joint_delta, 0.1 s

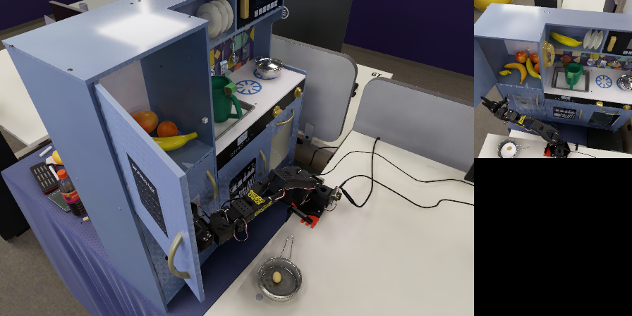R joints -76 58 -56 -9 2, 415 -108 176, 96 -25 11, 11 -3 -99, 79. Camera 629 206 751, -60 -43 -68, -58 81 0

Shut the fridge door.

R504459506487497502
